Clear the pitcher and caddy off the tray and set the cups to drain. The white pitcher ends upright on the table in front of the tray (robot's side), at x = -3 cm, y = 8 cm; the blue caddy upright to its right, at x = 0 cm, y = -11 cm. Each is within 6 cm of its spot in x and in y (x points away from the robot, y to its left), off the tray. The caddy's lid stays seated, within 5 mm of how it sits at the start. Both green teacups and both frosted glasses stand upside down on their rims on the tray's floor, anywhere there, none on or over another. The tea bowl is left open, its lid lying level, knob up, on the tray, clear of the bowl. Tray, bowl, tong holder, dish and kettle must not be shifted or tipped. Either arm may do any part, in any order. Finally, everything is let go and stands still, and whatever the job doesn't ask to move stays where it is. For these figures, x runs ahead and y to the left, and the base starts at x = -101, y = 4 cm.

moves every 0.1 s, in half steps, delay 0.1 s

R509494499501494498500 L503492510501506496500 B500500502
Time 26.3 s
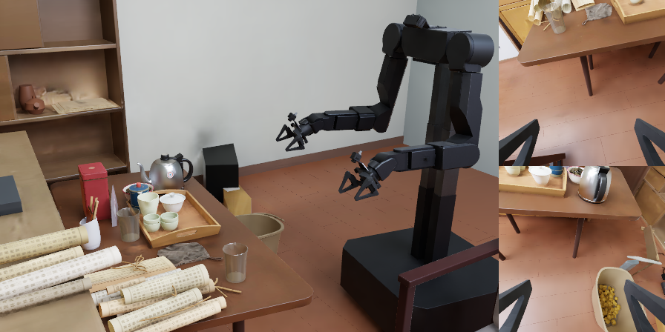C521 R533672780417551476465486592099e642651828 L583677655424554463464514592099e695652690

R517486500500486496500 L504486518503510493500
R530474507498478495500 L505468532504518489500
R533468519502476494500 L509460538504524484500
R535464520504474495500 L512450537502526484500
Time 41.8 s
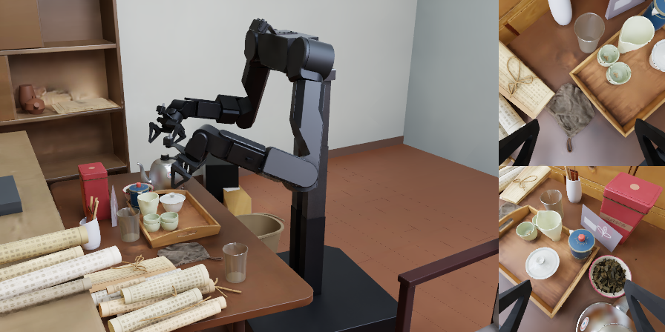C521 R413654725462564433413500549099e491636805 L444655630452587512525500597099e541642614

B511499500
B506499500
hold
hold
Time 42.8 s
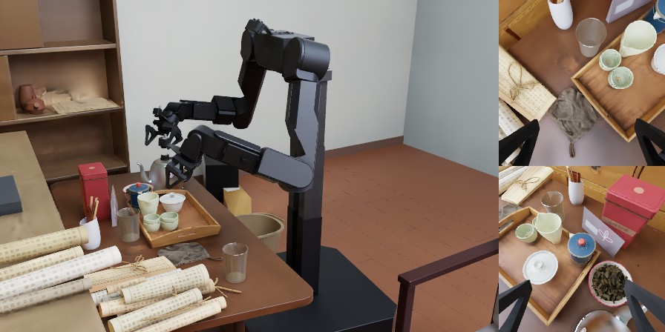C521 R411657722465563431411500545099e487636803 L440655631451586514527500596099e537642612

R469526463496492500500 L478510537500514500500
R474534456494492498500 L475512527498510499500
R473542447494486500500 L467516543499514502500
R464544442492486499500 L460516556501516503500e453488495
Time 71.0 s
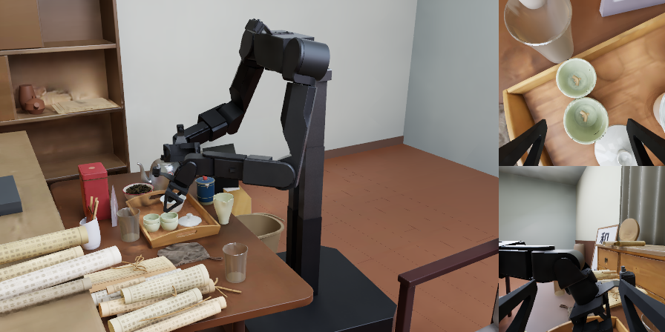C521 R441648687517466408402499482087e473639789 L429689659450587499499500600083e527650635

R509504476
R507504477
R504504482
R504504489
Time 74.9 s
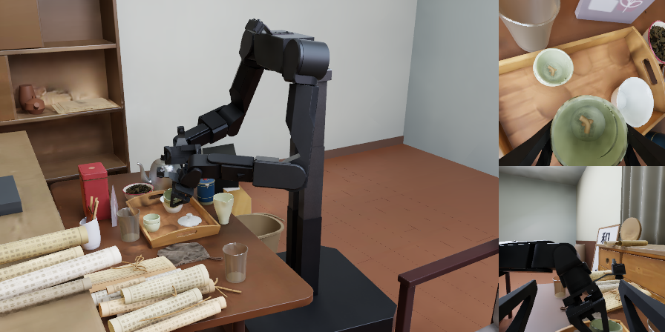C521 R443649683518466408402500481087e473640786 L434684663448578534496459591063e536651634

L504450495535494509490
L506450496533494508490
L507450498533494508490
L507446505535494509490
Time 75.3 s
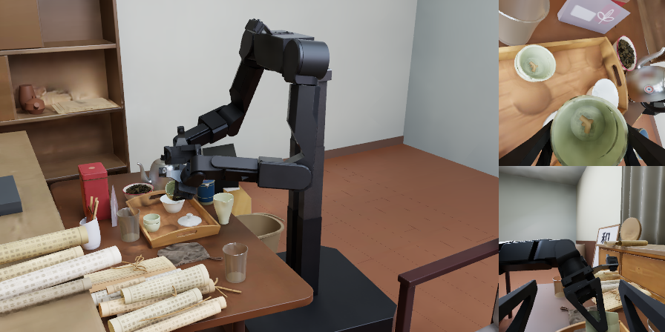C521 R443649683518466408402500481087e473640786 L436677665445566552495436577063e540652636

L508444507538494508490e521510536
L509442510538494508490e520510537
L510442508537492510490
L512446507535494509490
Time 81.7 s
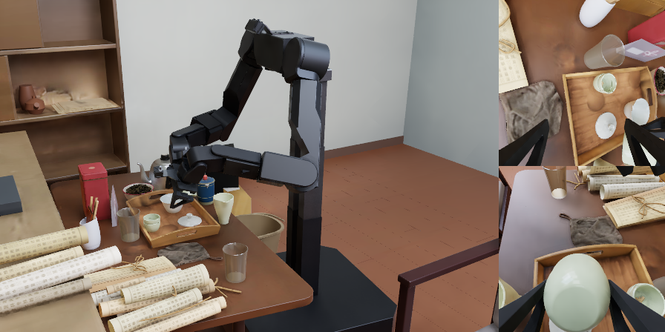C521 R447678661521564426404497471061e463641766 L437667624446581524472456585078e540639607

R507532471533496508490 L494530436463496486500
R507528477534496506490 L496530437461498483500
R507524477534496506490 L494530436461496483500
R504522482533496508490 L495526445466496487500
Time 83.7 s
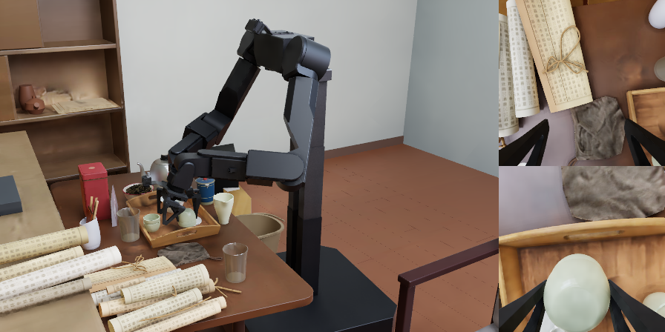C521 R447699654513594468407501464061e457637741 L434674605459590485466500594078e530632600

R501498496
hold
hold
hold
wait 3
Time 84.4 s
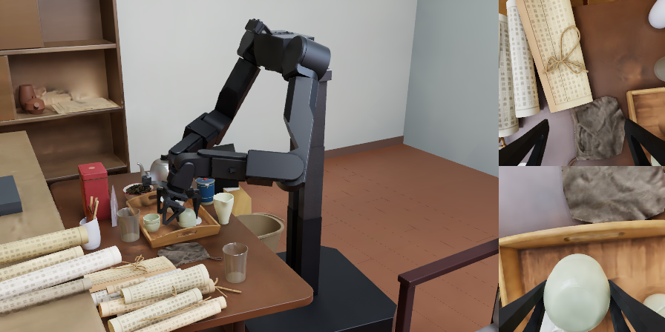C521 R447699653513594468407501464061e457637741 L434674605459590485466500594078e530632600

hold
R493510497
R484522496
R483530500
R484532503
R492530505
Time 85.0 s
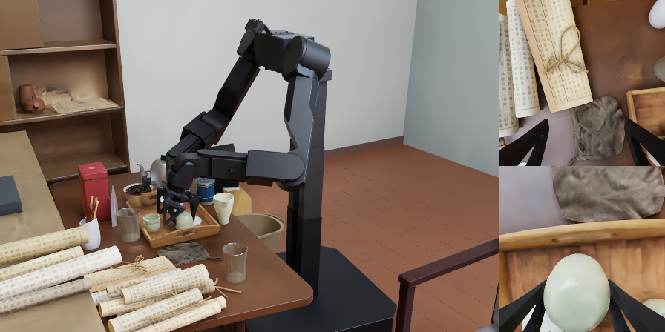C521 R444703652512593467407500464061e455635739 L434674605459590485466500594078e530632600

R498526506
R501516503503502499517
R501510503503502499517
R502502501501500498514
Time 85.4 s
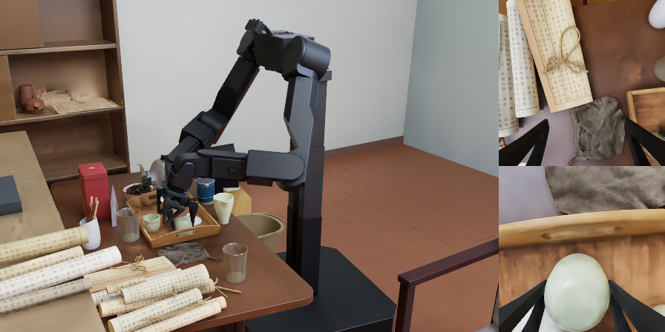C521 R444707652513594468406501465068e455635737 L434674605459590485466500594078e530632600

hold
R499496519503502497500
R500492534504504495500
R498468533
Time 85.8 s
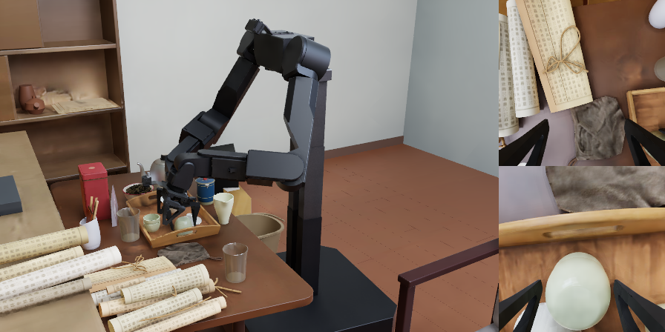C521 R444706653513595470407501464076e455635737 L434674605459590485466500594078e530632600

R493456542
R496458535487504495500e500508564
R500462522475504493500e501508565
R500470530471504493500
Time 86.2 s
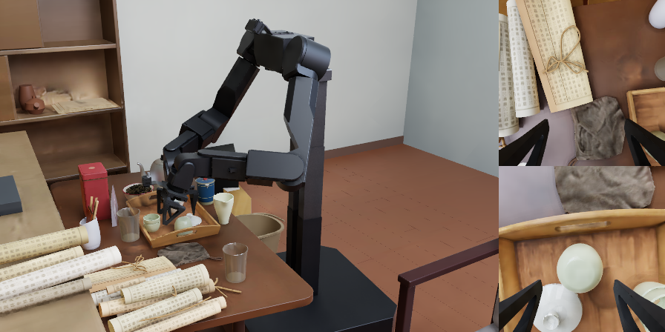C521 R442696655515592464406501465076e454635745 L434674605459590485465500594078e530632600

R505474532466504489500
R504470536464504489500 L496500511
R497462535463506490500 L492500522
R497456542465506491500 L480498548502504501500
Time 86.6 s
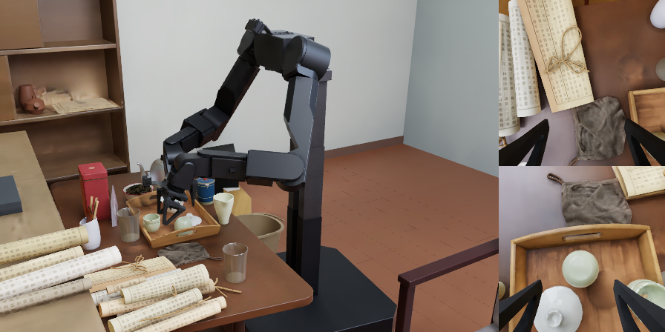C521 R442688657519579441406498467076e455636756 L435675604459590484465501594078e530632601

R499456549466504489500 L470498568504508501500
R499462553468504488505 L461496592506510502500
R496468556474506490505 L455488592505510504500
R500478551479506492500 L458484578504508506500
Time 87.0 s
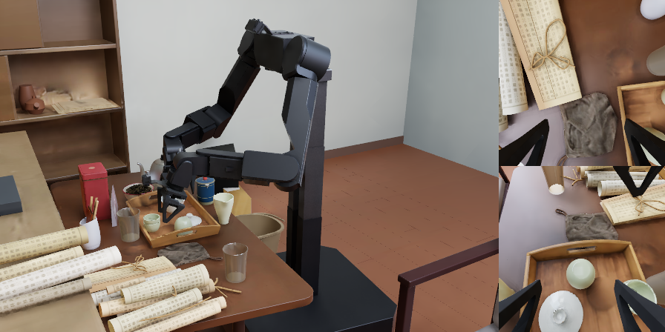C521 R442678663523560423405496469079e457637768 L433677614461591485468502595078e526634605

R501480548479504492500 L459486574502506505500
R502480546476504491500 L462488580503508503500
R498484544479506492500 L458488583503510503500e450502530
R499488549481506493500 L460488579503508503500e449502532
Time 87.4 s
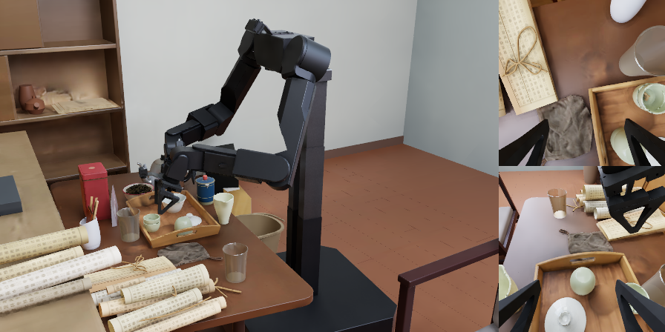C521 R442671668524543413404497472080e460636776 L427676627459590487472501596078e520637610

R500482545478504492500 L461492575502506501500
R498486544479504492500 L464492574
R497486548481504493500 L463496582504508501500
R500482551479504492500 L462498580503508503500
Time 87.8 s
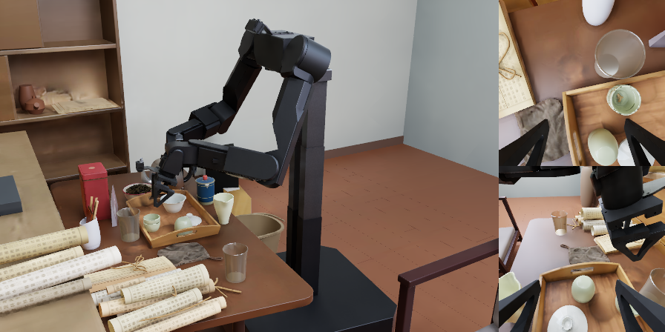C521 R442666673525525406404497474080e463636782 L422675640459590489476501597078e513638616

R498484551483506494500 L465500570501506503500
R499474555479506492500 L468514569502508501500
R500460558469504491500 L467526565502508501500
R500464558467504490500 L478546541
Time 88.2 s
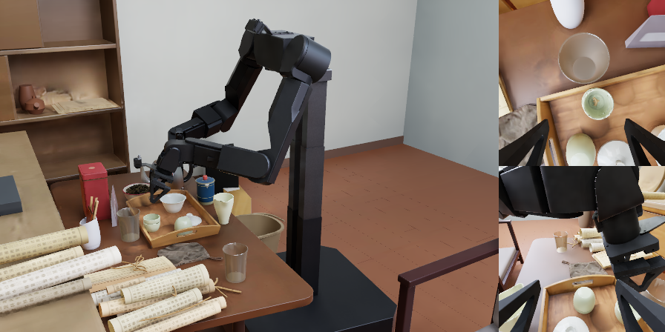C521 R441658680523505403403497476080e466635788 L418678651457590491480501598078e507639623

R499476549472506489500 L486550525
R501492532484504492500 L496538511
R501496526482504491505 L500536511
R498488523472506490505 L499532519
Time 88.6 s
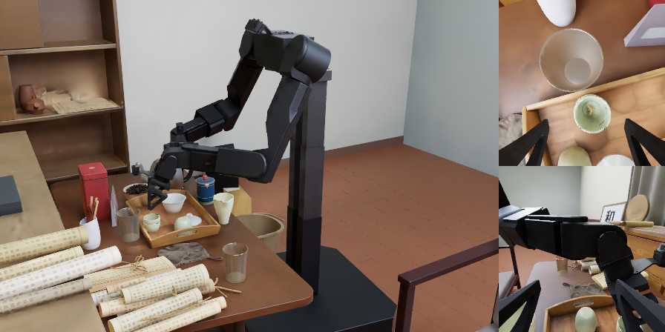C521 R442651685522483404402497478081e469635791 L415685653456589490481502598078e505640627

R500502517484506492500 L501524520
R506510502488504491500 L501514520
R507500492484504492500 L497502518
R507506492490504492500 L495500519
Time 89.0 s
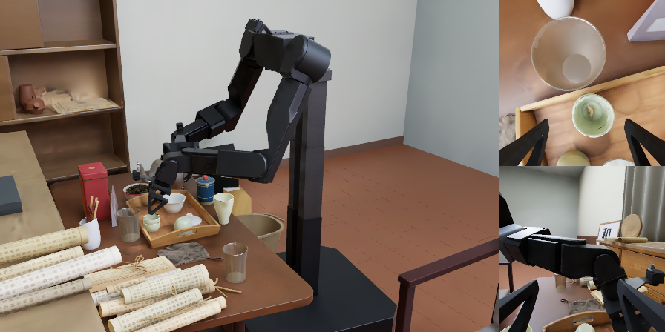C521 R441648687519469407402498480084e470636791 L416689653457590490481502598078e506640628

R508510495 L495498519
R506514496 L495498519
R507514492 L495498513
R508510490 L499500504
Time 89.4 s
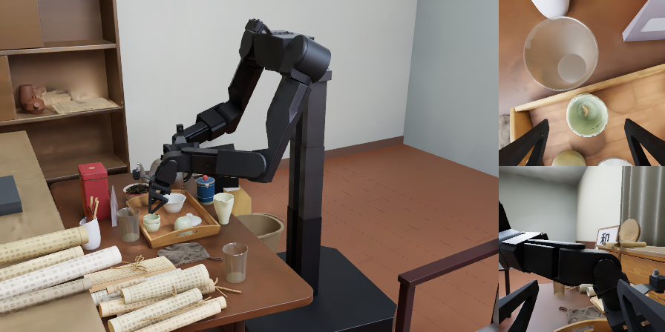C521 R441648684518466408402499481084e471638788 L415689656457590491482501598078e505640629

R508508490
R506508496
R504508500
R503508503
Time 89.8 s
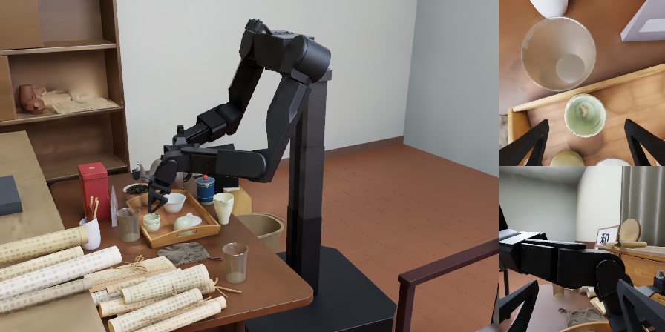C521 R442648682518465408402499481084e471639786 L415689656457590492482500598078e505640629

R502508505
R503508503
R503508503
R503508503
R505506504
R503506503
R501502503
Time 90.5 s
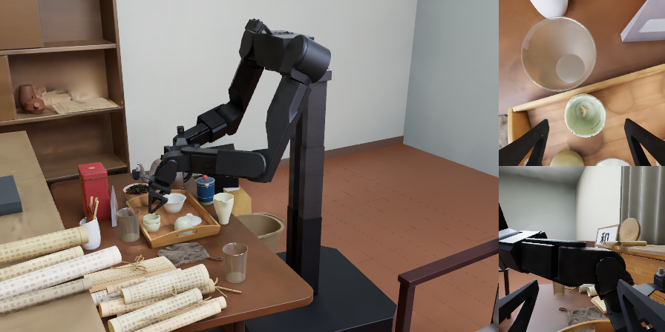C521 R442649682517466408402500482084e471639786 L415689656457590492482500598078e505640629

hold
hold
L500514500
L500526500
L504542501
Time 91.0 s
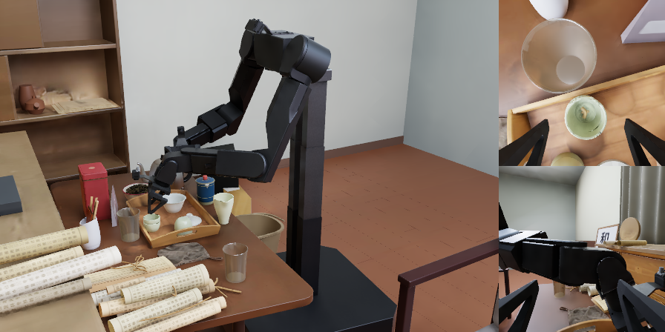C521 R442649683517466408402501482084e472639787 L415690655456590492482500598078e505640630

L504548506
L504548506
L505546504
L505538504
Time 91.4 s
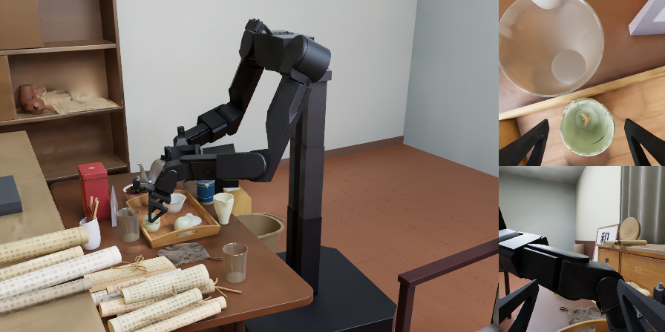C521 R442649683517466408402501482084e472639787 L415698655456590492482500598078e505641632

L504532506
L502518505
L502508505
L498502506500502500465
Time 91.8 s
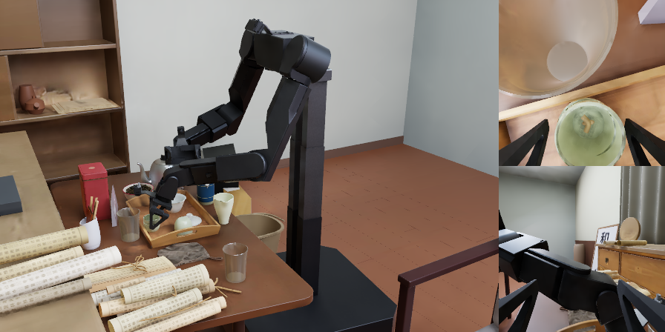C521 R442649683517466408402501482084e472639787 L415704655457590491481501598078e505642633

L498502506500502500465
L500502506500500500479
L499500504500500500486
L506486496497502501486
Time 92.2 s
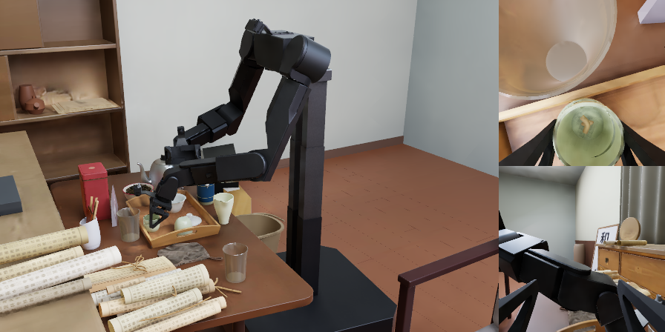C521 R442649683517466408402501482084e472639787 L415704655457590491482501598058e505642633

L513472483494502500486
L513454488497502503490
L507442488500502506490
L504444495517502511490
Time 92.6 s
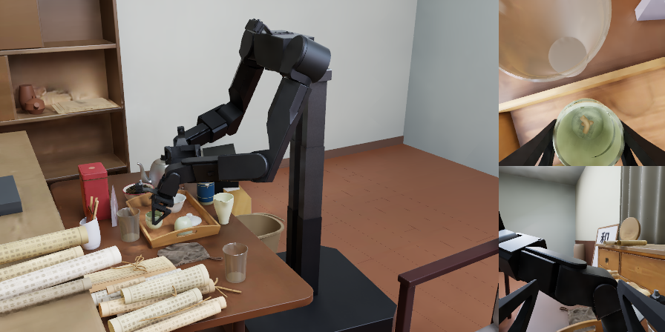C521 R442649683517466408402501482084e472639787 L418700655459591492481500598058e507642632

L503448503531502514490
L510452495538498512490
L512452490536498511490
L513444494534500513490
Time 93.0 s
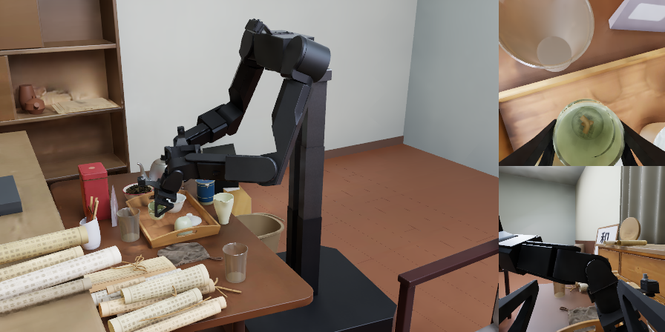C521 R442649683517466408402501482084e472639787 L420693659455588514482476595058e514644628

L516442502536500513490
L522438504536498513490
L527438502536498511490
L528436511536500511490
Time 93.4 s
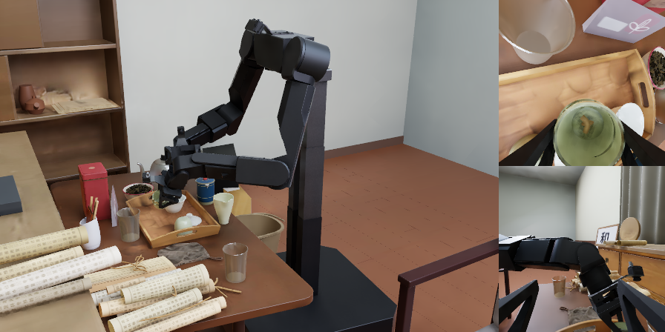C521 R442649682517466408402501482084e472639787 L424684662450578538484449584058e523646626

L525434514534500511490
L527438512534500511490
L526442505534498513490
L526446503534498511490
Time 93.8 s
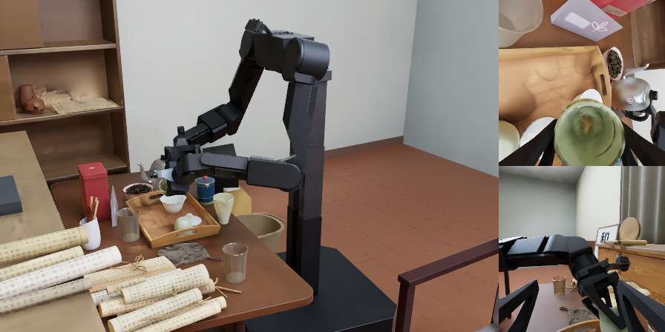C521 R442649682517466408402501482084e472639787 L429673667447562558486426566058e532648628

L528448504534500511490
L525446507534500513490e541512528
L526448505534498511490e539512534
L524444515539498510490
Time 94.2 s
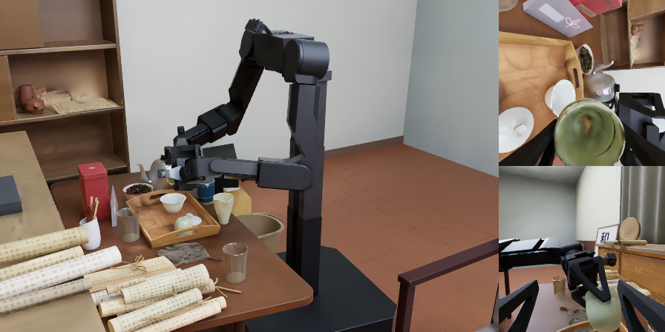C521 R442649682517466408402501482084e472639787 L435665668444542571490411544058e540650631

L525442518538500512490
L525444514538500512490
L525448514536498511490
L522452515533498510490
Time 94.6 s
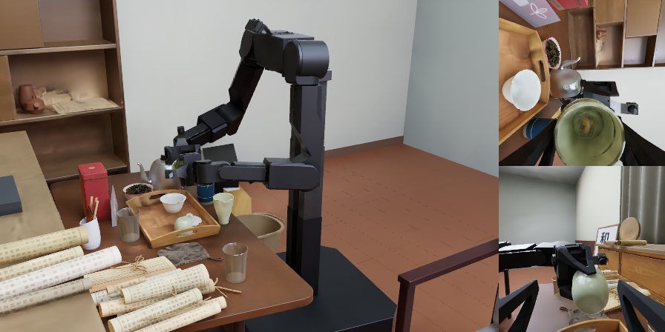C521 R442649682517466408402501482084e472639787 L440656671442516580495401516058e546653638

L520452514528500511490
L511466506514500507490
L504480501
L500486500
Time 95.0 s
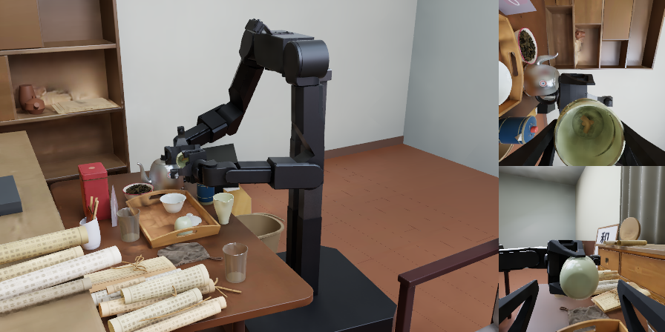C521 R442649682517466408402501482084e472639787 L444651673441501581498400500058e550654643

L502488501
L502488501
L502488501
L500490500
L500494500
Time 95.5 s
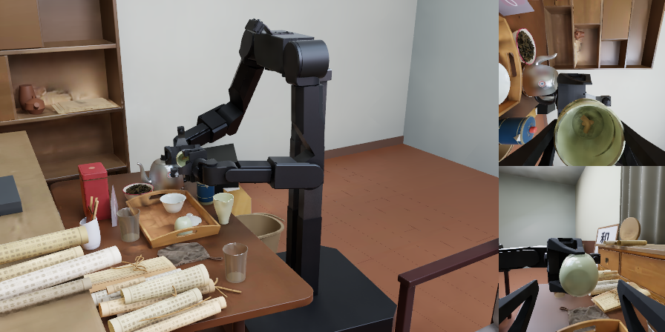C521 R442649682517466408402501482084e472639787 L444650673441501581499400500058e550654643

hold
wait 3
R502500488
R505498476
R506494462
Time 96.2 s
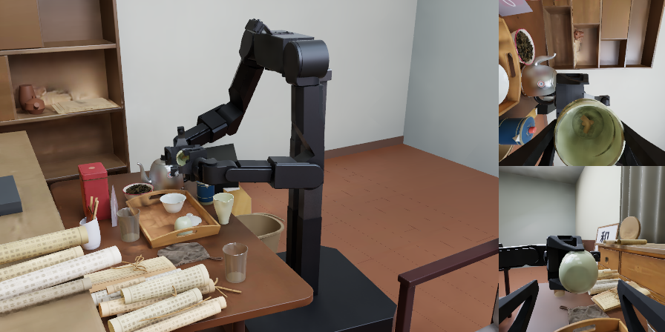C521 R442650682517467407402500482084e472639786 L444649673441500581499400500058e550654643

R510490450
R507490452
R505494457
R501492464
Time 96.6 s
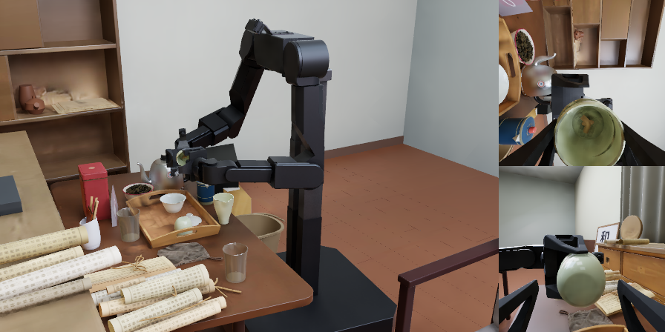C521 R445650675516467407402501482084e473642781 L444649673441500581499400500058e550654643

R498490465
R498490476
R496492483
R496494488499498502460
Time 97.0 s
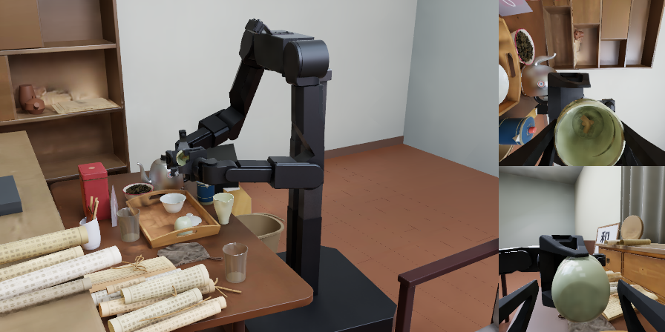C521 R445649671516466407402501482084e472643778 L444649673441500581499400500058e550654643

R496492488499498502460
R496490488497498503472
R498490489497498503487
R499490487499498502487 L500502500500500500522
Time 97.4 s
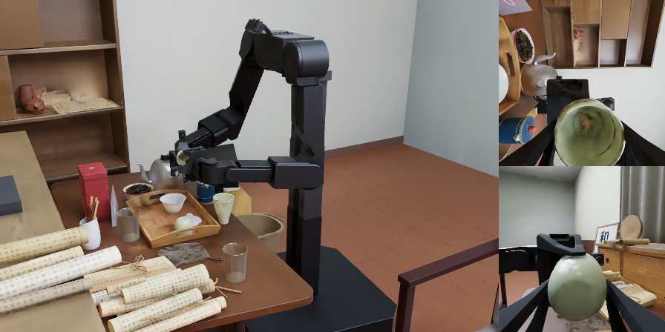C521 R445650671516466407402501483056e472643778 L444649673442500581499400500058e550654643

R499492487499498502487 L500502500500500500522
R500490489 L499502502500500500517
R498492495
R498496499
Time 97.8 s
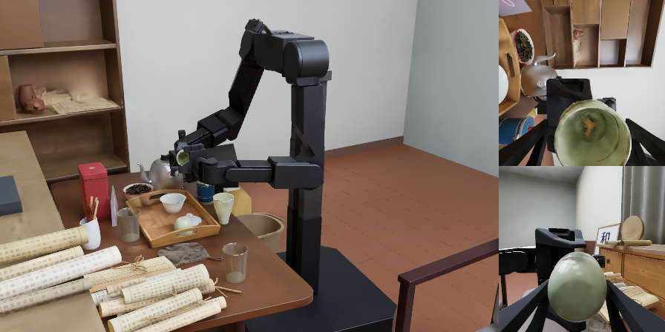C521 R445649670517466408402501482056e471643777 L444649673441500581500400500078e550654643

R497498501
hold
R497502525 L501506479498500499500
R496504545 L505508459496500499500
R491508552504502500490 L508508439489498496500
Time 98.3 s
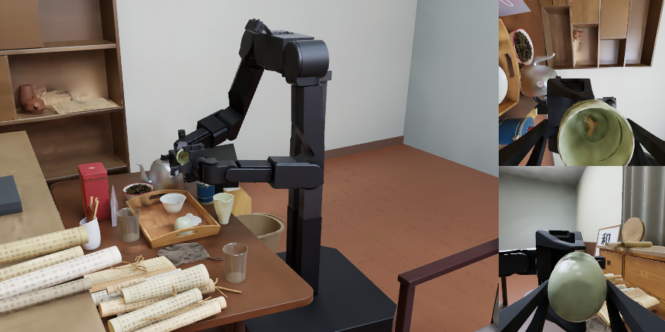C521 R445648670518465408402500481056e471642778 L444649673442500581500400500078e550653642

R491510552507504498490 L509504424481496495500
R493510531518504503490 L521508420469496493500
R491512514531502507490 L534512427460496492500
R485506505533500510490 L542508428462498492500
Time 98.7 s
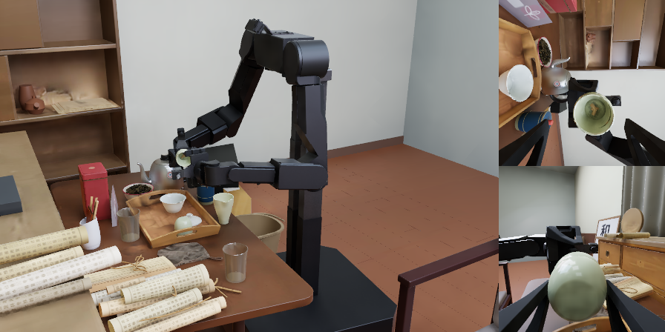C521 R443651675518476405402501482056e471640783 L447652661440514579495401514078e553651635

R483508500533500510490 L547506426464498493500
R481496499519502507490 L534506449476498495500
R485500490516500508490 L532506448479498494505
R488518481523500507490 L537512441475498493505e538468444
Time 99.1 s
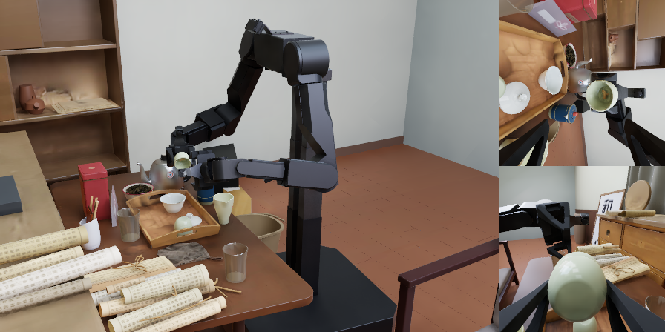C521 R442654674519497402402501481056e469639784 L453653650440531574491406532079e559647625

R489512479518500503490 L538512439477498493500e539464442
R488520474522500504490 L542514434471498491500
R487536467528500504490 L540514438469498491500
R488526474520502503490 L533508452475500493500
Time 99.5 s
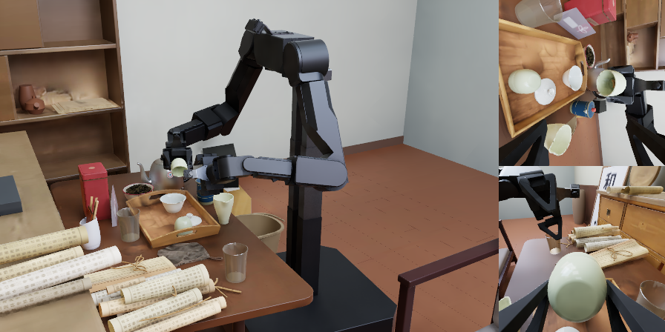C521 R439660670519516403402500481056e465638781 L459656640441546566486413547083e564642616

R486522474518502503490 L535508440471498491500
R488530474525500503490 L536510437467498492500
R490518475516500502490 L535508447475498493500
R490512475518500503490 L536508443473498492505
